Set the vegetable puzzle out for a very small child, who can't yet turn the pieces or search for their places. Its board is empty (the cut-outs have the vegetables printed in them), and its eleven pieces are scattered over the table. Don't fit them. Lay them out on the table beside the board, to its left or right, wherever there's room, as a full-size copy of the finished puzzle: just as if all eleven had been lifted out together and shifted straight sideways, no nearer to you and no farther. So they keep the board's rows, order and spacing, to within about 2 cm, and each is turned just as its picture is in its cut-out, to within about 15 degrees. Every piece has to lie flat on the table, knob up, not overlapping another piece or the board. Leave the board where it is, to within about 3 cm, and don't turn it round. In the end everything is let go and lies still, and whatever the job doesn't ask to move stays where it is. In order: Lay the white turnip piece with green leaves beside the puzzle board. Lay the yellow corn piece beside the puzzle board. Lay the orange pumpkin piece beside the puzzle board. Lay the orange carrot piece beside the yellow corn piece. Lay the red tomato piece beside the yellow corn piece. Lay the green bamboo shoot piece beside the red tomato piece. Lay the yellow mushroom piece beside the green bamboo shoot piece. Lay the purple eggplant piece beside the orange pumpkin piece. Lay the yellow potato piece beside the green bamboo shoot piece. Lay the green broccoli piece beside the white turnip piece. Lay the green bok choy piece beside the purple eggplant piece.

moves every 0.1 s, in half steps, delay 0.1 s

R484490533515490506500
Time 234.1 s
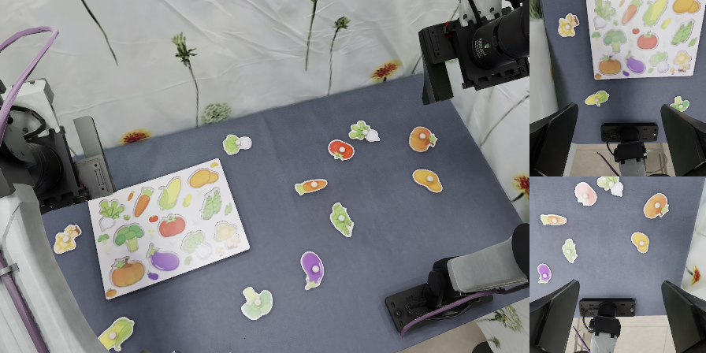C565 R573632347486589544595501530087 L433634304488589544596499529087

R468482564530480511500
R459514577531468509494
R457552576525460506494
R455584567518454500491
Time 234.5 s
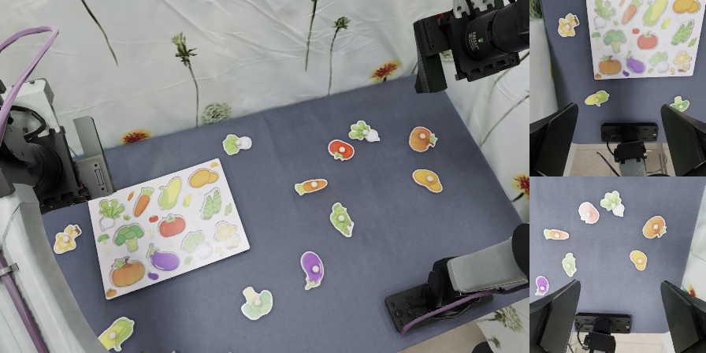C565 R570635355480584550593501537084 L433634304488589544596499529087

R454588565523452499494
R451588568525448500491
R452592571527448498494
R451596577527446498491
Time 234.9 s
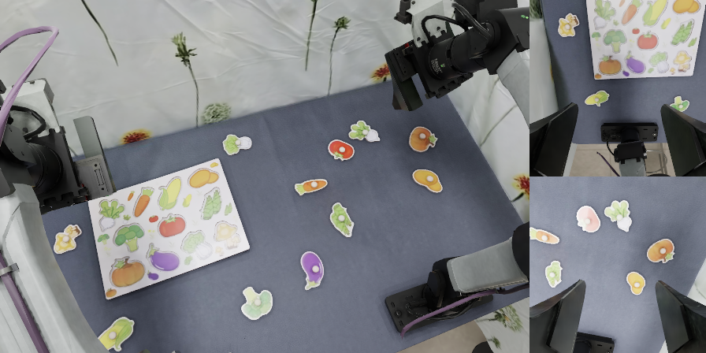C565 R565654362472584545584499555073 L433634304488589544596499529087

R447610582524444495494
R448624580520444494490
R449632574516444494493
R457626551507454496490
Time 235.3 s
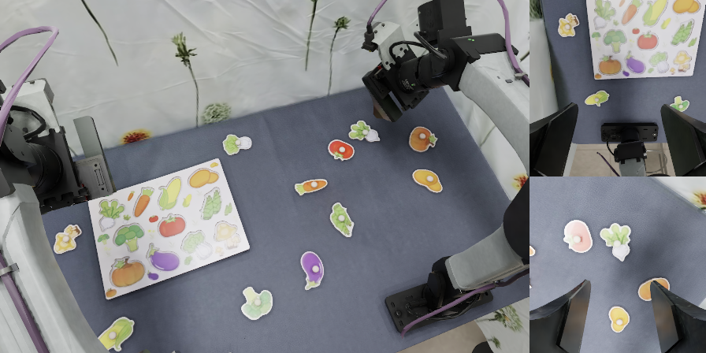C565 R560675371464584541568493573061 L433634304488589544596499529087

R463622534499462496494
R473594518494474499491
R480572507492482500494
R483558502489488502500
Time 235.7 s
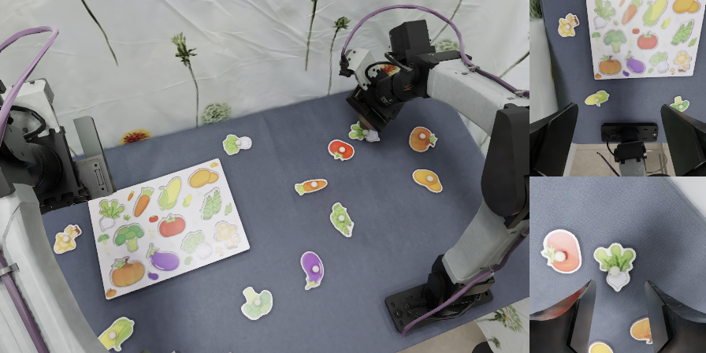C565 R557694376462586533556493583050 L433634304488589544596499529087

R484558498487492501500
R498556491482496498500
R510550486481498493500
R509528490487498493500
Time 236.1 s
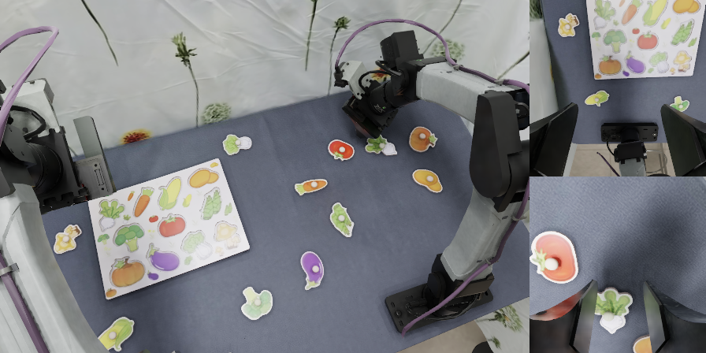C565 R557703375463589525554499584048 L433634304488589544596499529087

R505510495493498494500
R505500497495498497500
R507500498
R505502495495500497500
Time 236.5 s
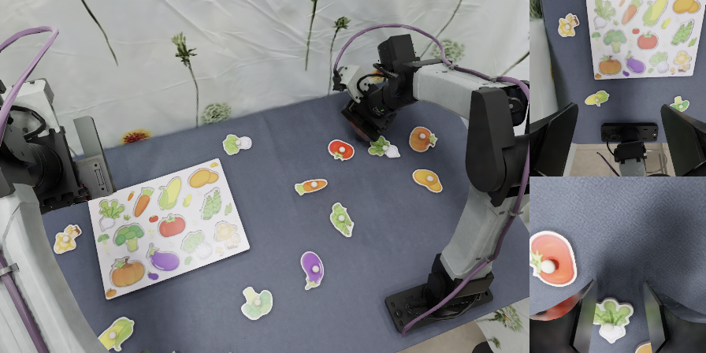C565 R557705375463590524554500584048 L433634304488589544596499529087

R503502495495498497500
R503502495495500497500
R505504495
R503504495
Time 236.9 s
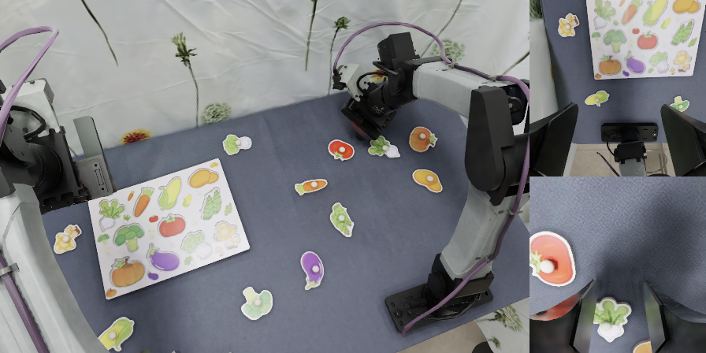C565 R557705375464590523554500584048 L433634304488589544596499529087

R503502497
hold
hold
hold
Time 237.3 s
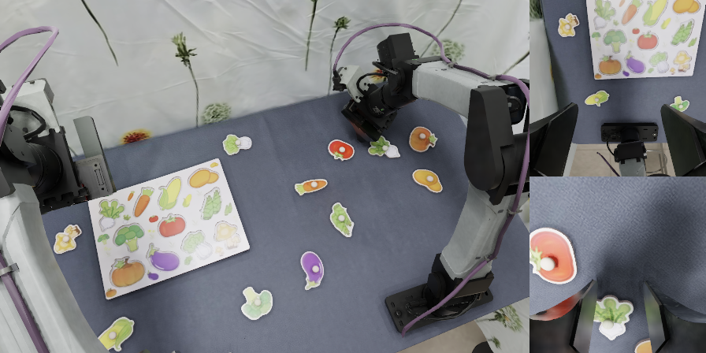C565 R558706374465591521554501584048 L433634304488589544596499529087

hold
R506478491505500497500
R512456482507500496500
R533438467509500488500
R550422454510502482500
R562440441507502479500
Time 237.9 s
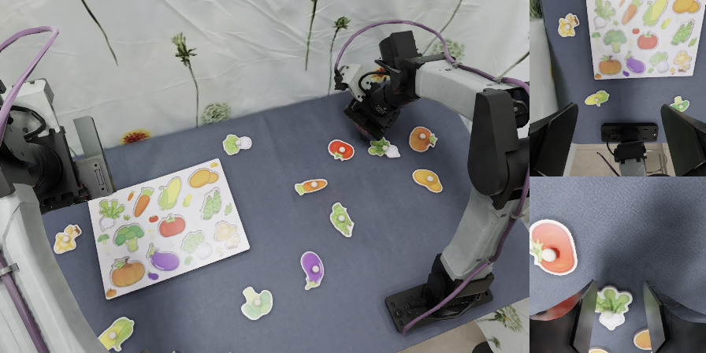C565 R560701373468592523554497584048 L433634304488589544596499529087

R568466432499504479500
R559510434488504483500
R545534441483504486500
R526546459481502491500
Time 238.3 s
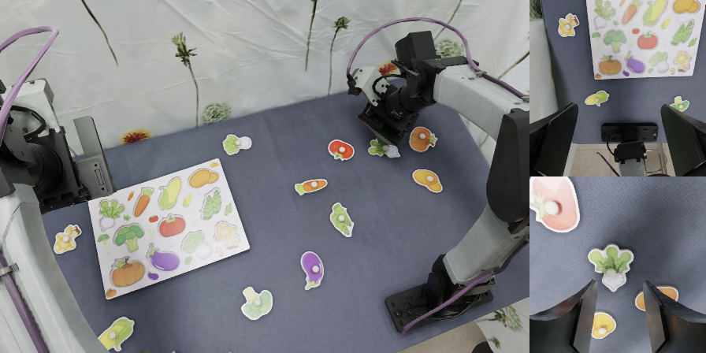C565 R567697366476594524554493584048 L433634304488589544596499529087

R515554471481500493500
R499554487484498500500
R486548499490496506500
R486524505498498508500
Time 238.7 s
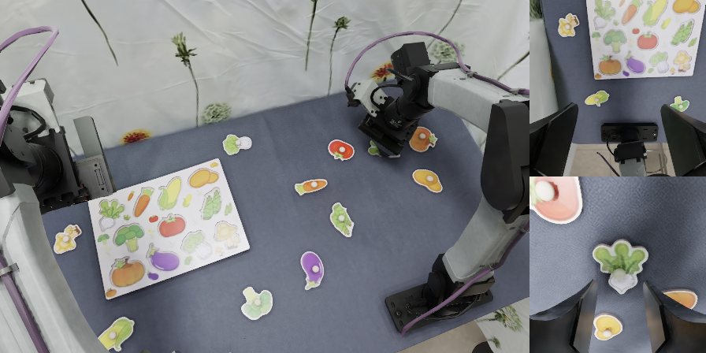C565 R569704362478597515554499584048 L433634304488589544596499529087

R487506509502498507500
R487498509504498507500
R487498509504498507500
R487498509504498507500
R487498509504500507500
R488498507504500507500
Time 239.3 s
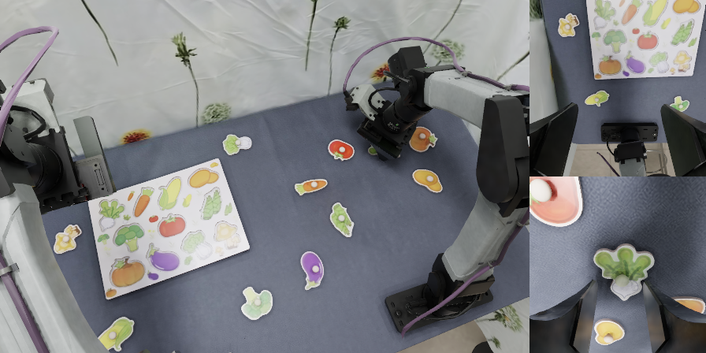C565 R569706362478597513554501584048 L433634304488589544596499529087

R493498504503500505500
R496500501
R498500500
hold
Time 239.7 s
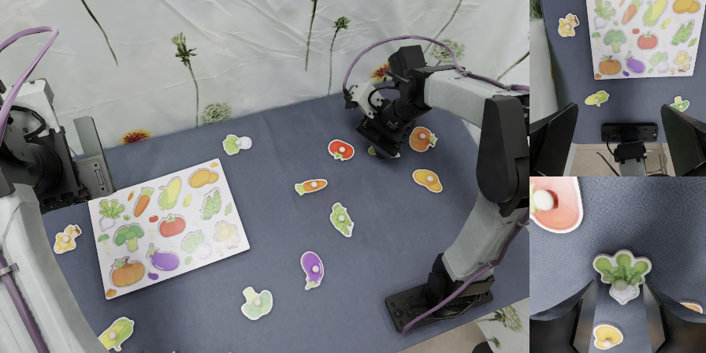C565 R568706363476596514553501585048 L433634304488589544596499529087

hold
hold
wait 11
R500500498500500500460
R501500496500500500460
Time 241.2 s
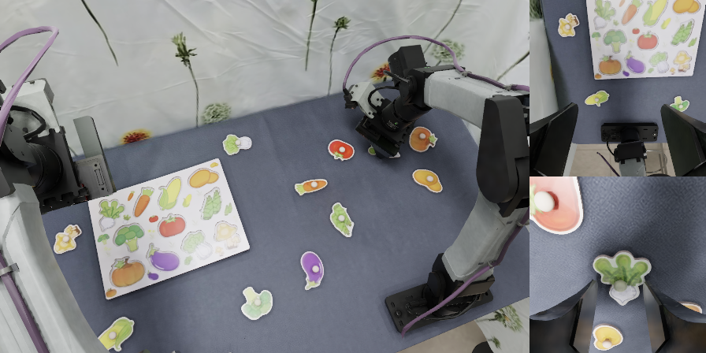C565 R568706363476596514553501585040 L433634304488589544596499529087

R501500496500500500469
R501500496500500500488
R500500498500500500488
R500500498500500500488
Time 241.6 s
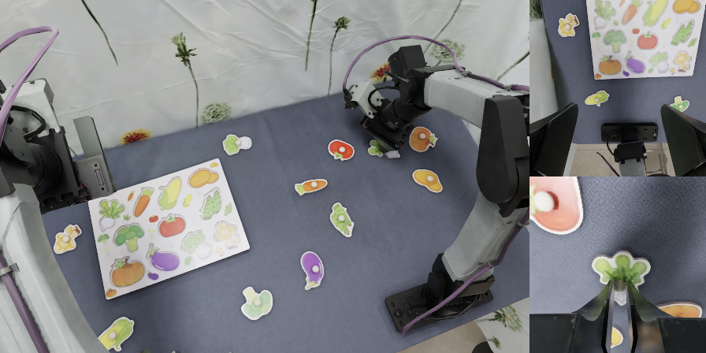C565 R568706363476596514553501585013 L433634304488589544596499529087

R506476501509506498490 L472486514510482511500
R511450505517510496490 L446474526522464522500
R489428512525538498490 L441496506527440523494
R468414523531562499490 L445524479530420520494
R420430508522580503490 L460560437532404514491
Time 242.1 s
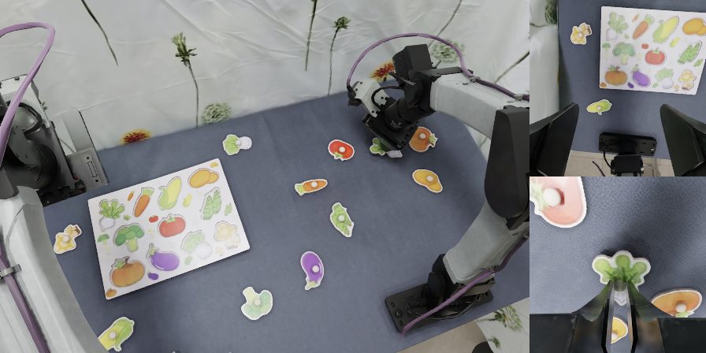C565 R567701362477595522560496580013 L429637306476586545590503543084

R381452490510586509490 L462570419538392513494
R368474466499592506490 L461586413540384512491
R372480457493596502490 L461594413540382512493
R372480469495600503490 L462600419540382512490
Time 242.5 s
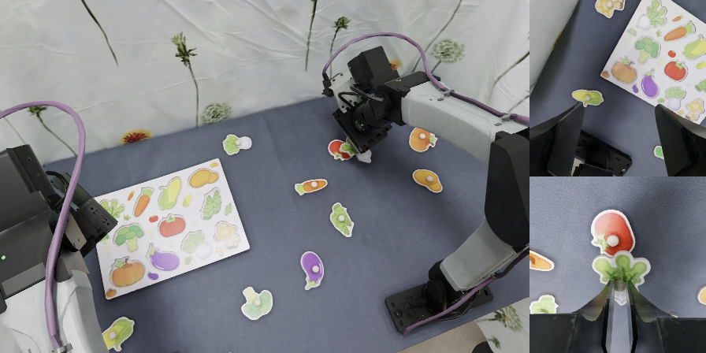C565 R547695356483594530582497557013 L427654290454582534560501580073

R372490477496602501490 L464602419542384512494
R371502479496602499490 L465602424542386512491
R372506477496602499490 L465602424542388512494
R369512481499594498490 L469598431532406512490
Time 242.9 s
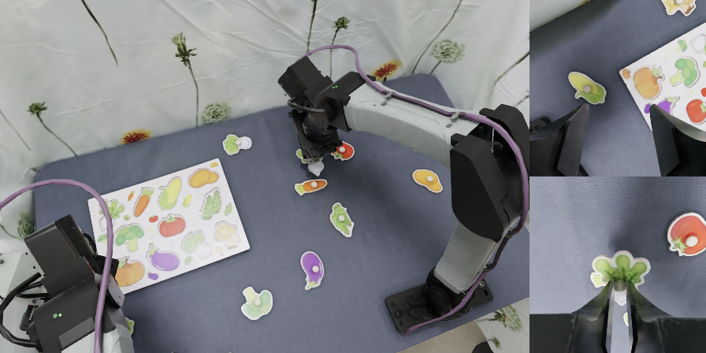C565 R521693351492595531598502521013 L426676275440579514511491599062

R365516486500586498490 L473596434522422509493
R387526498503562497490 L474574461511448507490
R412536506503540495490 L475554484503468505494
R463544510503526488490 L477544501496482501500
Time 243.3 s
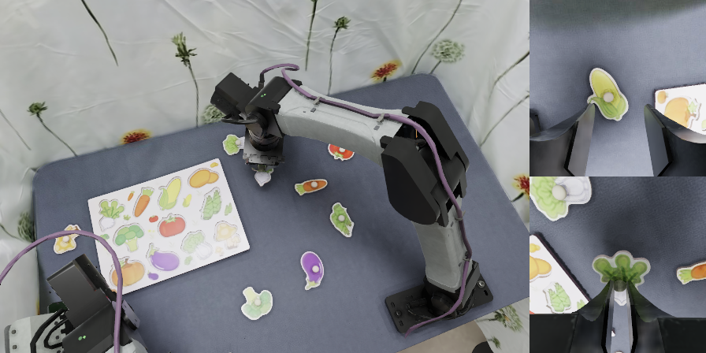C565 R496696347498596530599506489013 L425693264439579497476485596050

R491548512502516484490 L484556498487488495500
R500544516499512487490 L505558487482492488500
R491538520499508496490 L519554482482496481500
R489522520500506498490 L516530485491498487500
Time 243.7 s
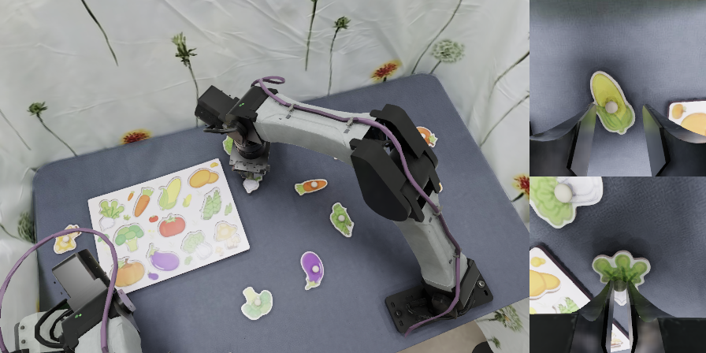C565 R492703347502596527598503483013 L425703264446583487472496596049

R492512517502506499490 L510514492497498495500
R491506519504506499490 L505506495
R492506517 L505504495
R494506517 L505504495
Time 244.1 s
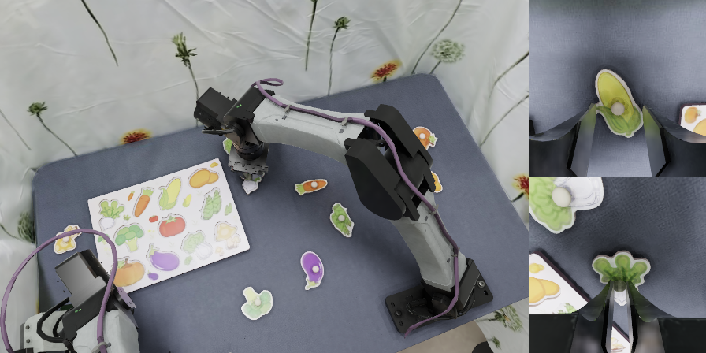C565 R492705347503596527598502482013 L426705263449584485472500596049

R494506517 L506504493
R497508514 L505502495
R504506509 L503500497
R507504506
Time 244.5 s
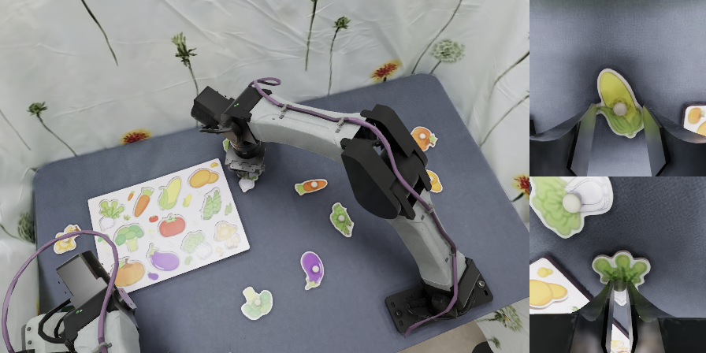C565 R490705348502596527598503480013 L426706262449585485471500596049

R507500506
R507500506
R505500503
R506500499
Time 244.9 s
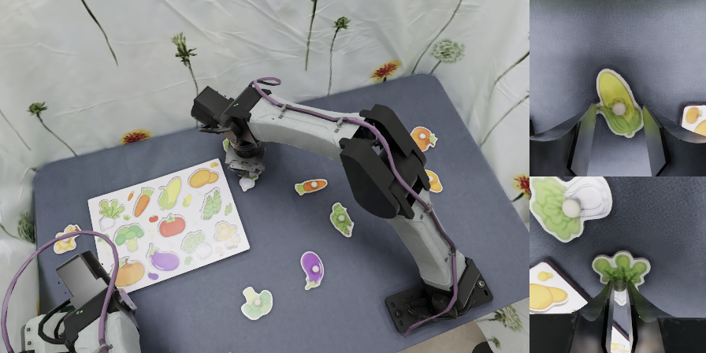C565 R490706349503596528598503480013 L426705263449584485471499596049

R504500499
R503500497
hold
hold
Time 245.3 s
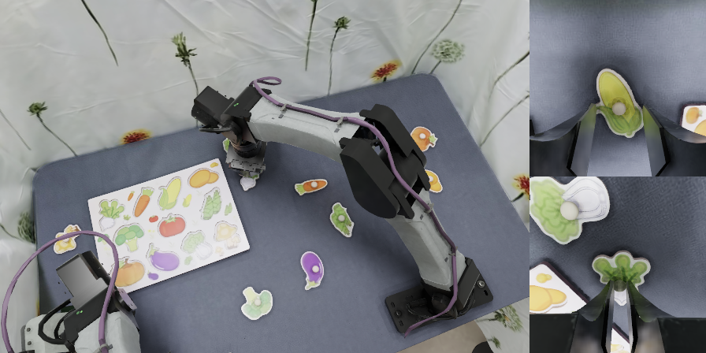C565 R491706349504596528598502480013 L426706263449584485471499596049

hold
hold
R500500498498498501528 L500500500498500500460
R500500500500498502528 L500500500498500500460
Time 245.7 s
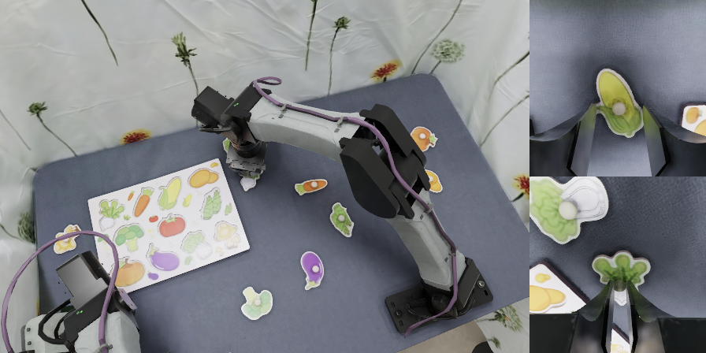C565 R491706349504596528598502480015 L426706263449584485471499596040

R500500498500498502522 L500500500498500500469
L500500498498500500488
L500500498498500500489
L500500498498500500489
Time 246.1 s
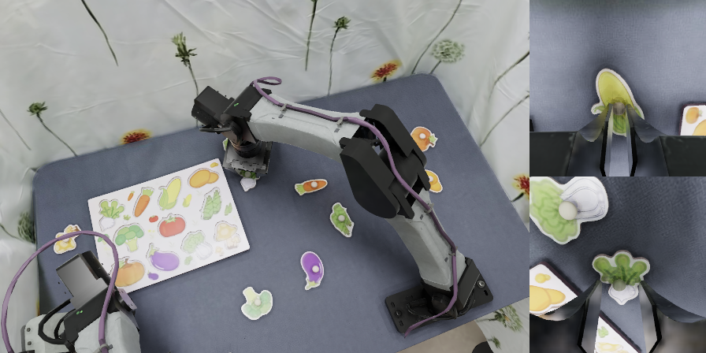C565 R491706349504596528598502480039 L426706263449584485471499596013

hold
R503474495 L509476478498498501490
R506448493501496504500 L519450457497496505490
R505416515510490517500 L519428472504500519490
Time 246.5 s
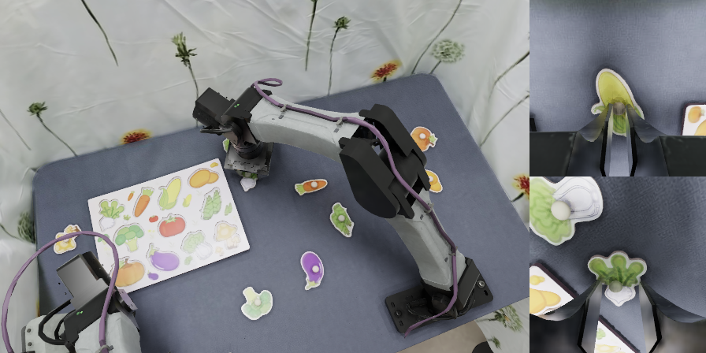C565 R492706349505596527598501480039 L427705261449585485471500596013

R505386538520486529500 L509414496509504529490
R553392546518484529500 L520426544509528529490
R590414546515482524500 L533438578507544524490
R622446540509482513500 L562450626511566521490
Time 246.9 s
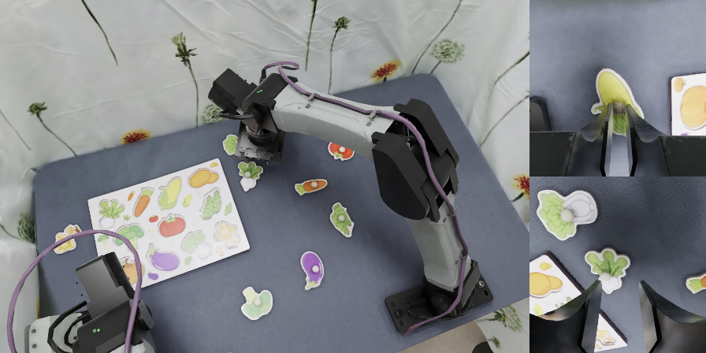C565 R499696353497595532598509484039 L432695264439580497483491598013

R630466539509480506500 L576452662518576519490
R628472541511476507500 L601458670516584512490
R628472543513474505500 L618462670515588506490
R628470549517474506505 L634466664513594499490
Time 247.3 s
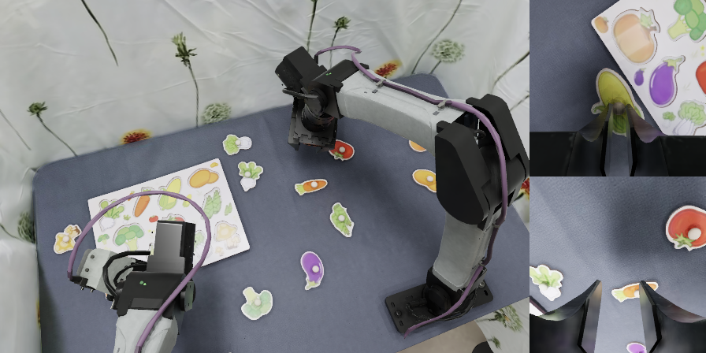C565 R526694358498595532599507486039 L448692285442578525530493595013

R625472553519474507505 L648470657510602494490
R628478551519474505500 L651468651509606496490
R629482554520474503500 L651468651509608498490
R631486552518474500500 L648468647510610500490
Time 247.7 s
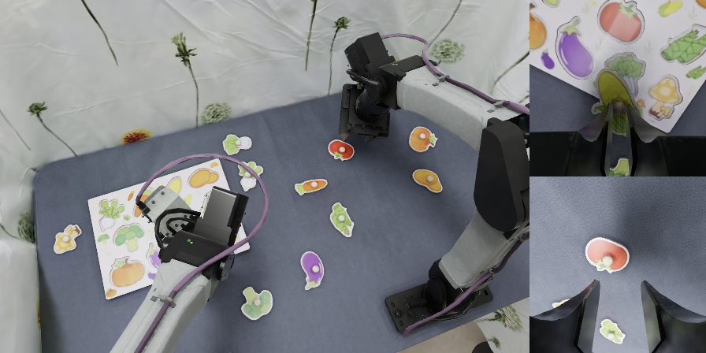C565 R553693364498594535599506491044 L469692304461580546572495570013

R631488554518472500500 L648468645512610503490
R633492553516476500500 L647470640514612503490
R634496551516482500500 L648472636514614501490
R603514541510488500500 L647478632513612499490
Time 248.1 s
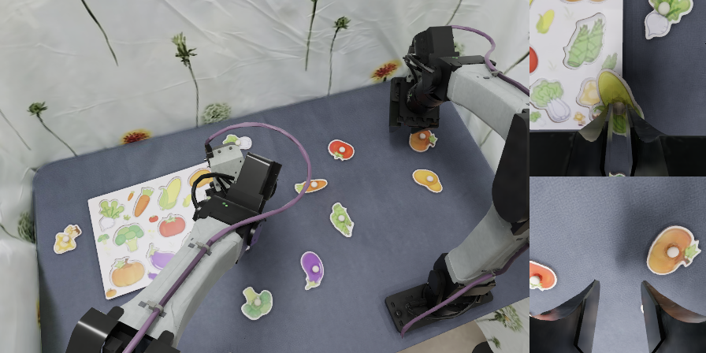C565 R579694370499593537600503494044 L488693321486582556596498526013

R574532536501492502500 L646480628513614499490
R527546531495492505500 L641492608502614499490
R498546533494490507500 L632504585494614501490
R492532527495492503500 L627506588496606499490
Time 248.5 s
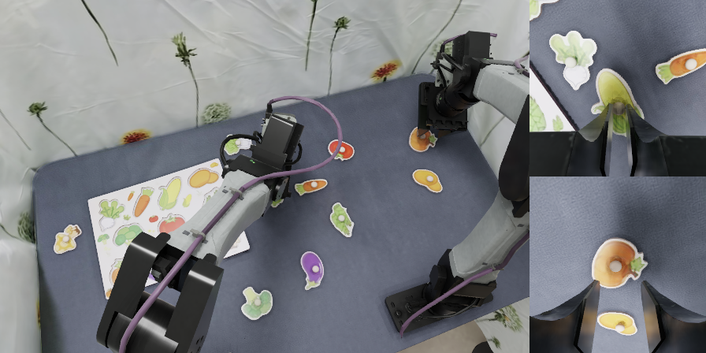C565 R593702370501595532600502493044 L506695338513584553597499478013

R494524517494494499500 L622508591499600498490
R495508519 L600514588503574495490
R495498519 L582518579508552494490
R495494521 L551530543503534497490
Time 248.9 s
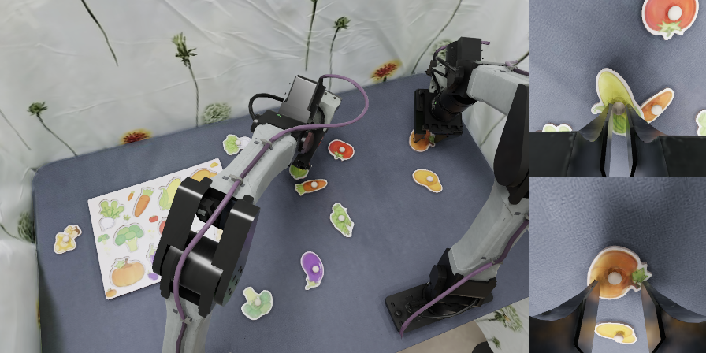C565 R593707370500596527600502494044 L522698354532585542581498442013

R493494519 L534536522499524498490
R493494519 L517530525502514500490
R493494519 L510520537510506502490
R494496515 L511504540513506499490
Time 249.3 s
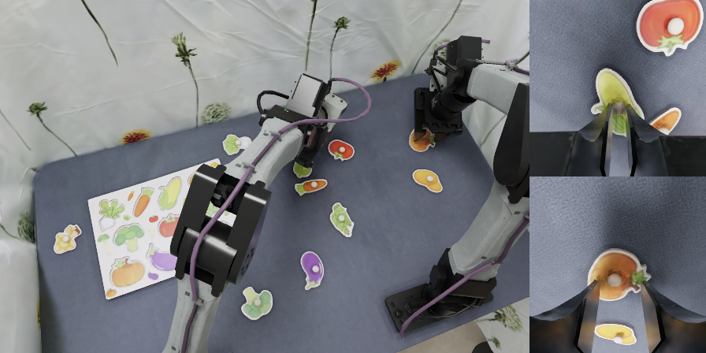C565 R593706371500596528600502494044 L524705357534587537577497436013

R494498507 L510500535513506499490
L511498531513506499490
L511498529513506499490
L511498529513506499490
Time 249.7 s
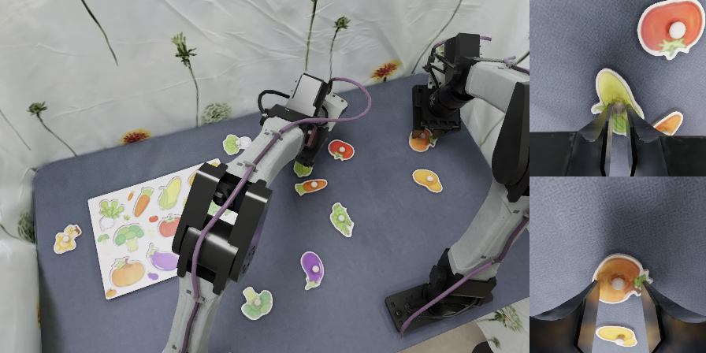C565 R593706372500596528600502495044 L524705358534587537577498436013

L511500531513506499490
L510498527511504498490
L507498520509502498490
L504498511
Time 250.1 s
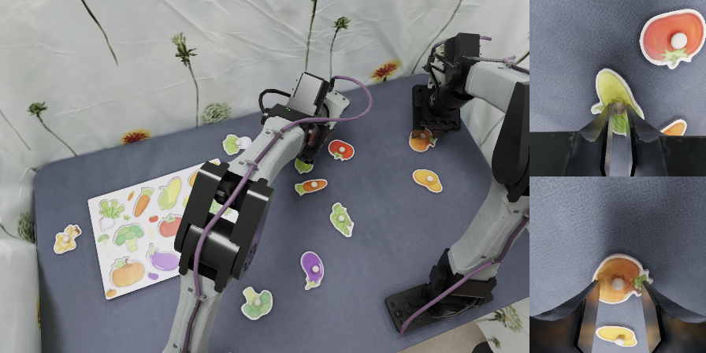C565 R593706372500596529600502495044 L525705360535585540576500435013

L502498507
hold
hold
hold
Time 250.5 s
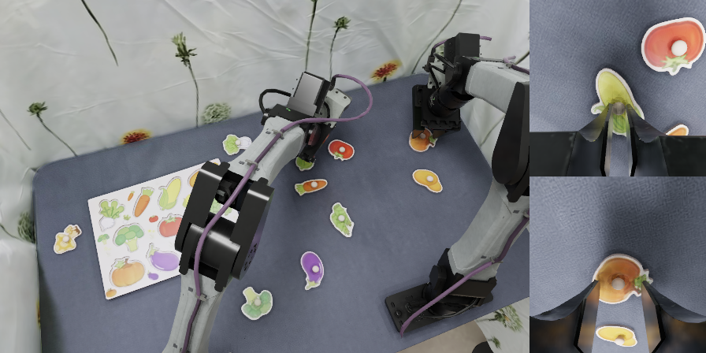C565 R593706372500596529600502495044 L526705362535584541575501434013

hold
R500500500500500500460 L499500498498500500528
R500500500500500500460 L499500498498500500528
R500500500500500500475 L500500498498500500522
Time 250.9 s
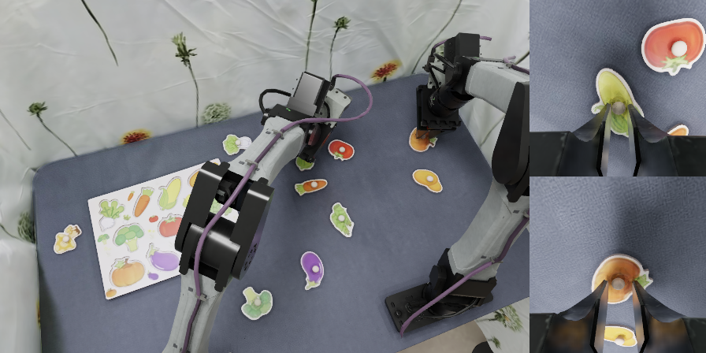C565 R593706372500596529600502495019 L526705362535584541575501434027

R500500500500500500488 L501500496
R500500500500500500488
R500500500500500500488
hold
L491480487497498503500
L480460479497496505500
R495476488501496502490 L462410505516482500500
R487454476503494505490 L446356536539470491500
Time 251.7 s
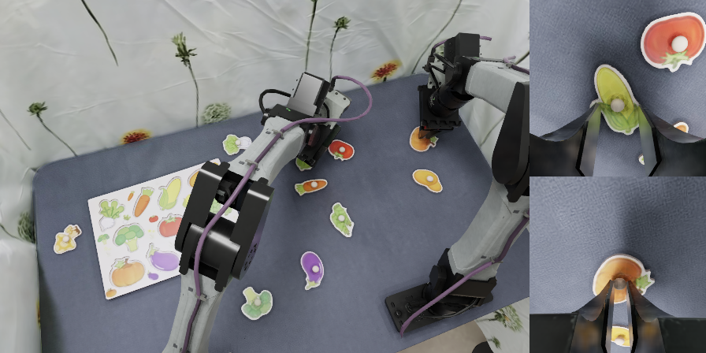C565 R593706372500596529600502495013 L525705361534585540575500434039

R459430465508468508490 L398358515540458489500
R432410457514446510490 L358380491534450488500
R393420433514418510490 L330424461523444491500
R368448407506402508490 L327458448516444494500
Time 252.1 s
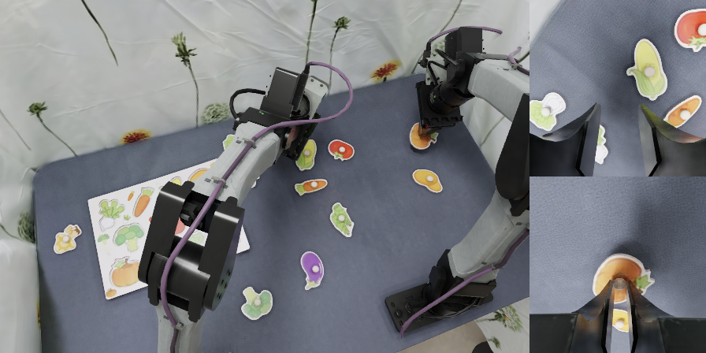C565 R588697370495594533599501511013 L509691359527579555585506448039

R356476387499392506490 L335470444514446495500
R357488384497388503490 L339468443515446495500
R363490387499388504490 L340460447520446494500
R366490390501388504490 L338460447521448497500
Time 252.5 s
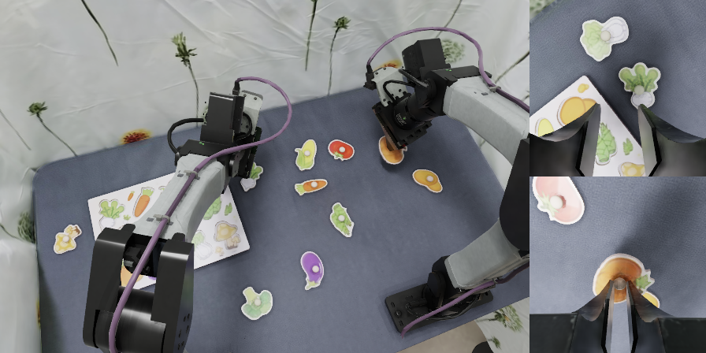C565 R565693356479594526579500562013 L481691348511579561596507474039

R368492390502388507490 L342466448522450495505
R370496389502388507490 L344472446522452495505
R375500388502388507490 L351478446522454495500
R377502388502388507490 L358480448522458493500
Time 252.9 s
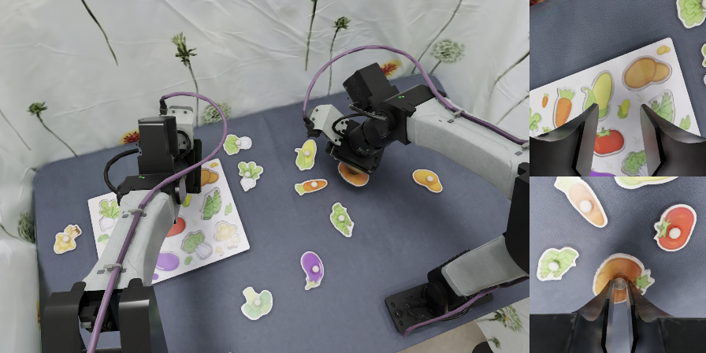C565 R542692341468594512530498596013 L454689338493575565600508502043

R381506389501388506490 L362480450524462493500
R383510390501386504490 L365480453527464492500
R383516396500390502490 L361484452528464496500
R382516402499394504490 L355486451527462500500
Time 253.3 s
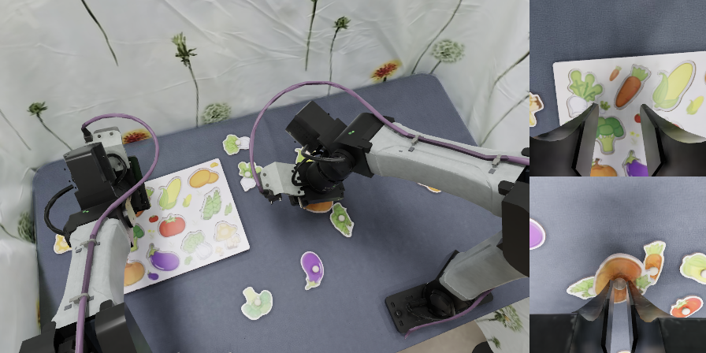C565 R522693324467594494469495595013 L427690328477572565595504529043

R406524422494422501490 L354492447522462503500
R432532441490446498490 L355500445518460504500
R470540464488472491490 L389526455508470500500
R491544477484486488490 L421544469501480494500
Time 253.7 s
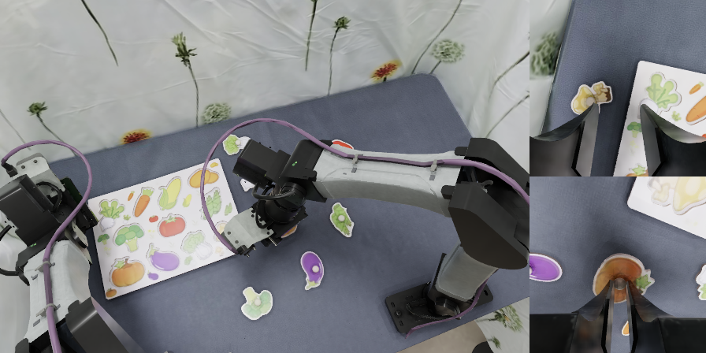C565 R506699313474595482434496575013 L402691317459568561584501554043

R498538500492496490490 L461546493498494491500
R497532514498500493490 L479540509498500491500
R497516512 L489528510495502495500
R498504510 L493526502493500496500
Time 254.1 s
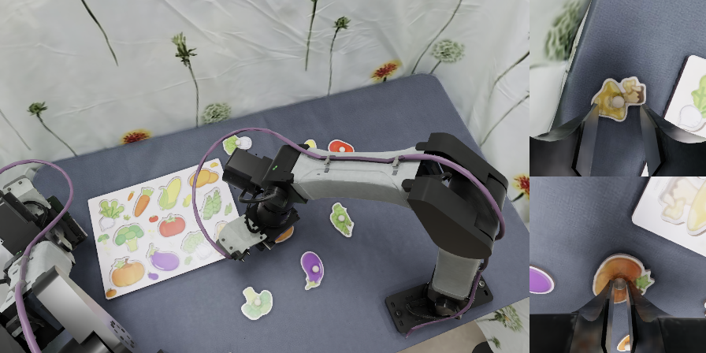C565 R505705313481596479431502572013 L396703312461576552579500561043

R499498506 L496510501
R499498506 L496500501
R499498506 L498496500
R499498506 L498496500
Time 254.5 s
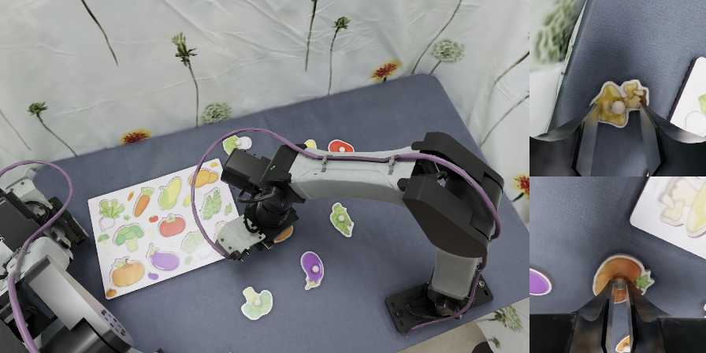C565 R504706313481596479431502572013 L396706312462577551580499561043

R499500504 L498496500
R499500504 L498496500
R499500504 L498496500
L500496502
L500496502
L500496500
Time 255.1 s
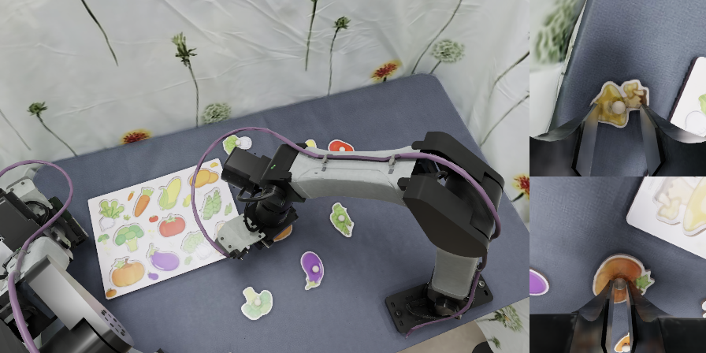C565 R504706314481596480431501572013 L396706312462577551580499560043

L498496500
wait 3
R502500499500500500527
R500500498500500500527
R502500499500500500522
hold
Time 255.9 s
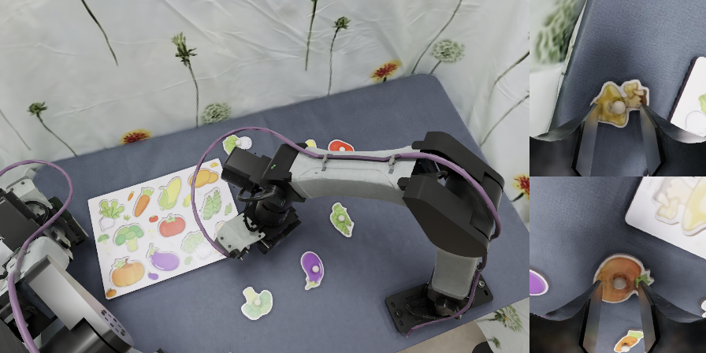C565 R504706314480596480431501572038 L396706312462578551580500560043

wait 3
R509476490499498506500
R513452480498494510500
R532434485494480517500
R545422492491466522500
R574440524490460518505
